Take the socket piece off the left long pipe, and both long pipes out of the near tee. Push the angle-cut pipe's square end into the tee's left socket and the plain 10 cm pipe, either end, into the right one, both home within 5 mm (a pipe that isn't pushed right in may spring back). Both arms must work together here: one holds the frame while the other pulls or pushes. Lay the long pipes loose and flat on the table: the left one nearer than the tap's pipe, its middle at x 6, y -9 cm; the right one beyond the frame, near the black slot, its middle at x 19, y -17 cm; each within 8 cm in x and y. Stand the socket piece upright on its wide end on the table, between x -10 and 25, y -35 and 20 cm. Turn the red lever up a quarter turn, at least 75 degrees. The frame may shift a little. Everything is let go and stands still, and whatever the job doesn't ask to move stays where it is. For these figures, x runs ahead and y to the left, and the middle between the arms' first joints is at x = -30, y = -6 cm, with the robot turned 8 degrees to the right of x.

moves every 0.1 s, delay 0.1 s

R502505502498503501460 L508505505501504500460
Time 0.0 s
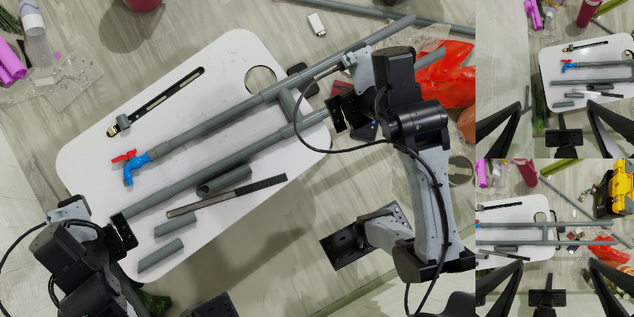C583 R551748316473588540588506547098 L430745249477584549591500542099

R505509504496507501460 L516510510501508500460
R508516506493511502474 L526513517503512500472
R510521508491515503491 L532513520504515500490
R511521508491516503500 L534512519504515499500
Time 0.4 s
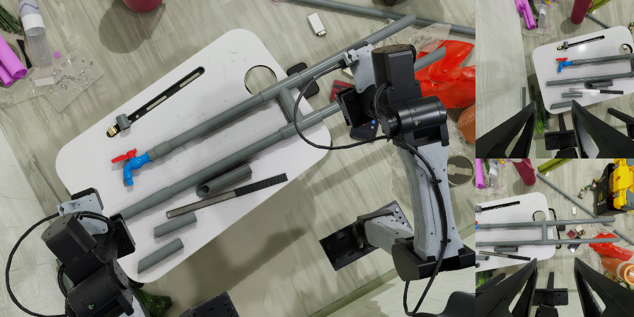C583 R553752316475590536591509541051 L437751254483584551595500532049

R511520509492517503500 L534513520505515499500
R511519510493518503500 L536514521505516498500
R512521510492518503500 L538514521505517498500
R509515508494514503500 L527508514504512498500
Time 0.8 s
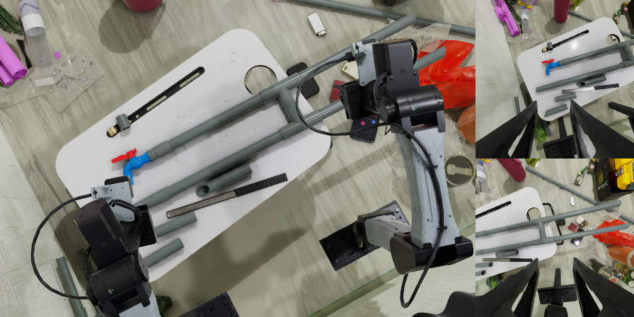C583 R556758319477592532596515526051 L447757261492583555599500515049

R509515508494514503500 L527508514504512497500
R509516509494515503500 L531509517506514498500
R511520510492517503500 L538513521506517497500
R509516507494513502500 L528508513504513497500
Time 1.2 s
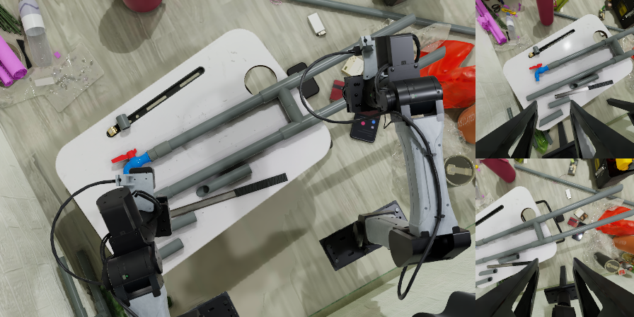C583 R559763321479594528598518512051 L456762266500582558600499501049

R509516507494514502500 L528508513503513497500
R510516508494515502500 L531510517504515498500
R511520510492517503500 L538516521504518497500
R509516507494513502500 L528513514502513497500
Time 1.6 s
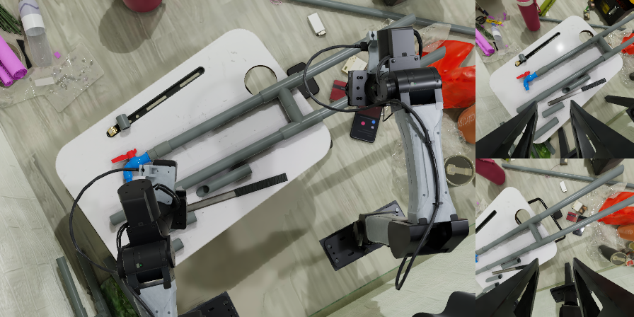C583 R561767322481595524598520500051 L463765271508580560599498490049

R508516507494513502500 L528514513501514497500
R509517508494515503500 L532513517503515498500
R511521509492517503500 L539517521503519498500
R508516506494513503500 L529513513502514497500
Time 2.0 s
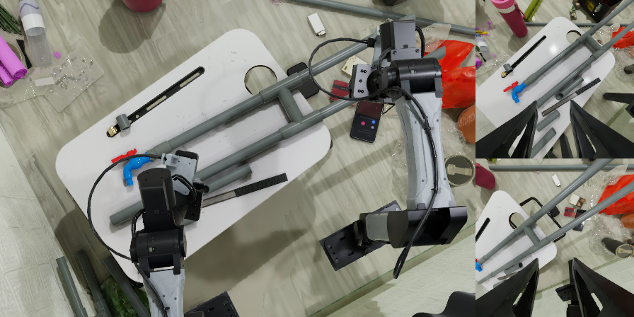C583 R564772324482596519597521486051 L472770276516578560597498476049

R507516506494513503500 L528513513502514497500
R507516507494515503500 L532513516503516497500
R509521509492517504500 L539518519503519497500
R507516507494513503500 L529515511501514498500
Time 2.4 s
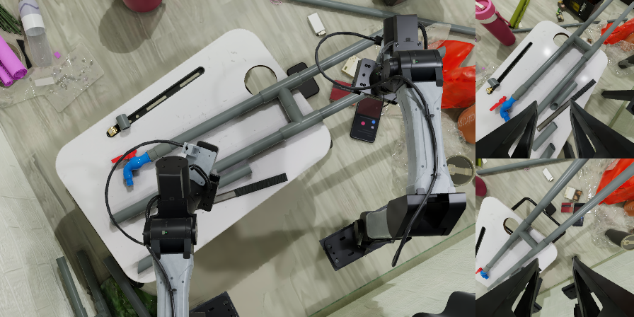C583 R567778326483598514593521471051 L482776283527576559592498461049

R507516507494513503500 L529513511501515498500
R508517507494514503500 L532512516503516497500
R510520509492517504500 L539516520503519497500
R507515507495513503500 L530511512502515497500
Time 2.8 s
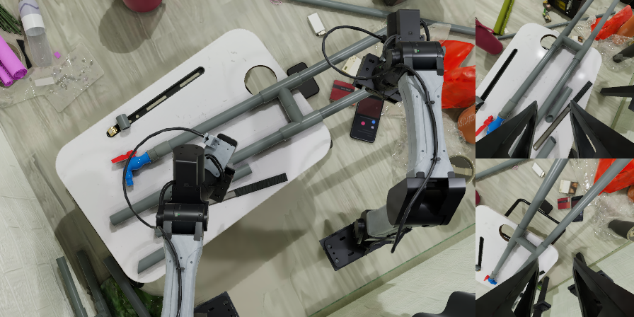C583 R570783327482598508588520458051 L490783288535576555586497449049

R506514508495514503500 L530509513503515497500
R507514509495515503500 L533506518505517497500
R510519510492517503500 L540512521505519497500
R508513509495513502500 L531503517505515497500
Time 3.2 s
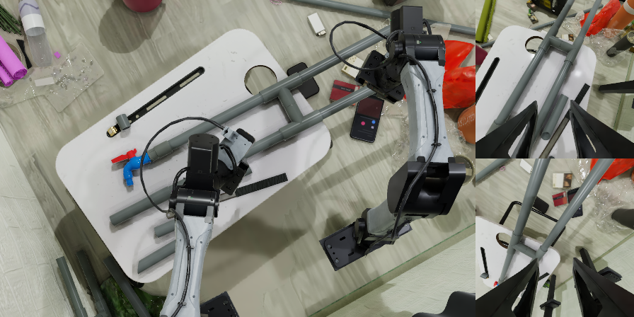C583 R572789328481598502582517445051 L499791291543576548578496437049

R507511510496513502500 L531497520506515496500
R508510512496515503500 L535496525508517496500
R510514514495517503500 L541502528508520496500
R507510512496513502500 L532500518506516496500
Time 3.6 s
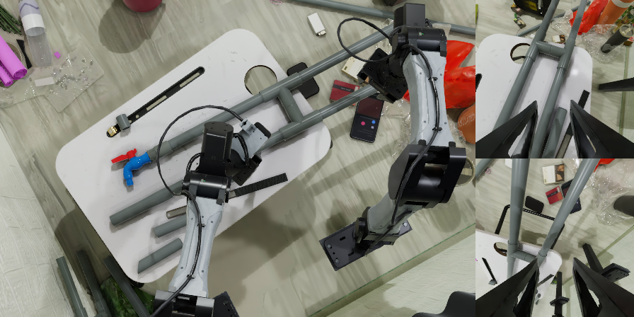C583 R575795329479598497574514434051 L507795297550575543568497427049

R507509512496514502500 L532499519506516496500
R508509513497514502500 L533496522507516496500
R509512512496515503500 L536498524507517496500
R508511510496513502500 L531499518506515496500
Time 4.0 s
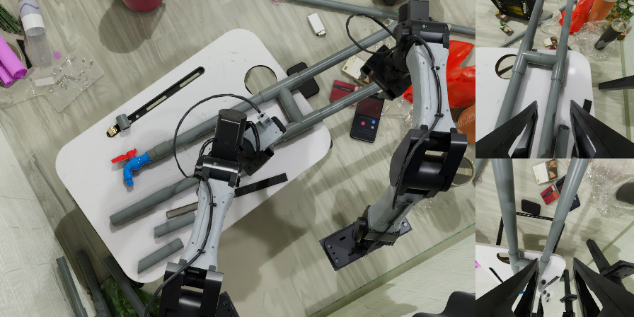C583 R577799331477597493565510425051 L515800302556574537558497418049

R507510511496514502500 L527496517506513496500
R507510512496514502500 L524493515507511495500
R508510511496513502500 L522492514506510495500
R507509510497512502500 L520493512505509496500
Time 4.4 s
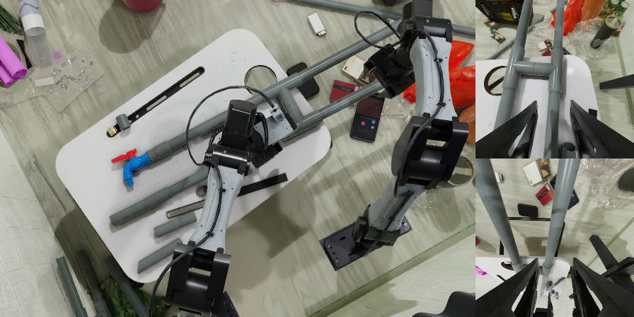C583 R578803332475596491557507418051 L519802304559573534551499414049

R506506510498510502500 L518492512505508496500
R505505510498509501500 L515491508504507496500
R506505509498509501500 L512490507504505496500
R506506507497509501500 L511489506503504496500
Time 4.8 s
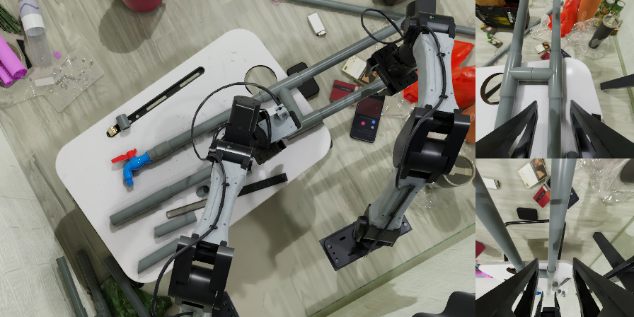C583 R580806334473596490550505413051 L522803306561572532547500412049

R506505507497508501500 L511489506503504496500
R504503506498506501500 L511489506503504496500
R502501505500505501500 L510489506503504496500
R502499504500504501500 L508492504502503497500
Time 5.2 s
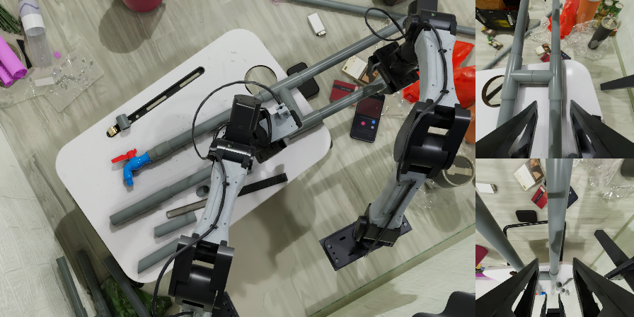C583 R581807334472595488546503411051 L523802307562571532546500411049

R502499504500503500500 L505495502
R503499504 L503498501
R503499504
R503500502
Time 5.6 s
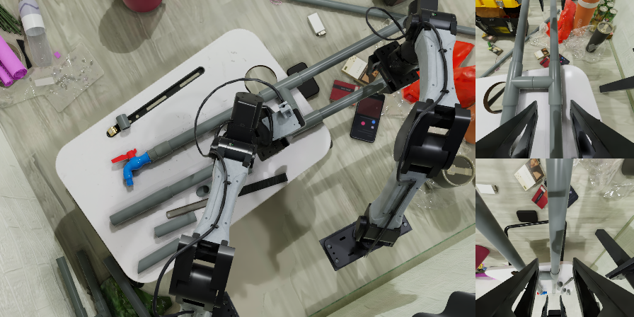C583 R581807335471595489545503411051 L524800307565569532544500410049

hold
hold
hold
hold
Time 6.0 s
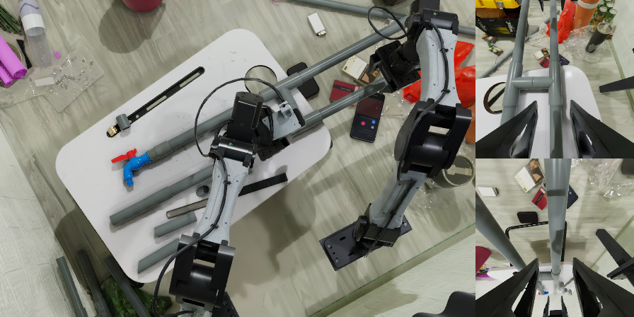C583 R581807335471595489543503410051 L524800308565569532544500410049

hold
R502510500 L504512501
R505520500 L508523502
R505519498 L507523501
R503522494 L504527497497499501500
R501522494 L501527496498498501500
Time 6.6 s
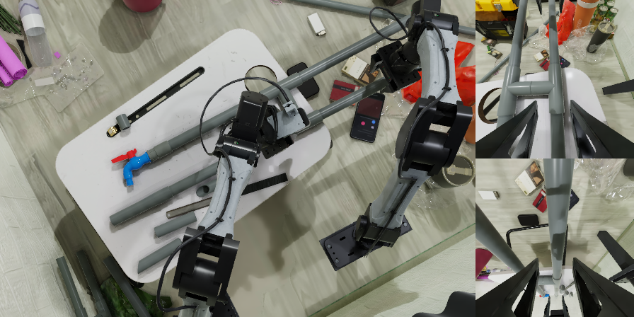C583 R583811336471595490542503409051 L528804309566568532542502409049

R501522494 L500530495497498501500
R501520493 L499532491495498502500
R501517494 L498529492495497502500
R500514494 L496522492496497502500
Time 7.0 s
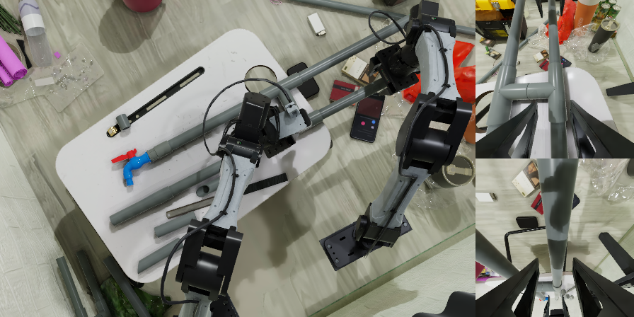C583 R583815336471595490542503409051 L529809310566567533542503409049

R500513494 L495520492496497502500
R500513494 L494521493496497502500
R500514494 L494523493496498502500
R500514494 L494524492496498503500
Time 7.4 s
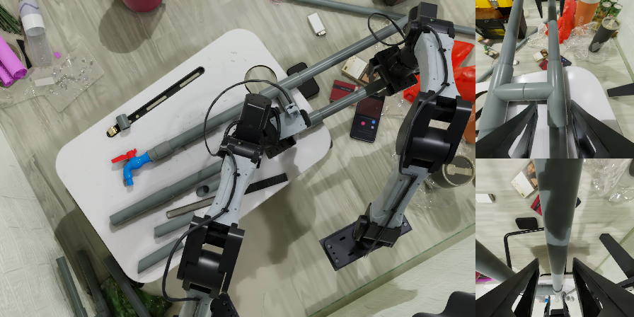C583 R583818336471595490542503409051 L530812311567567533542503409049

R500513494 L494522492496498502500
R499511494 L494518492497498502500
R499509494 L494516492497498502500
R500508494 L494514492497498502500
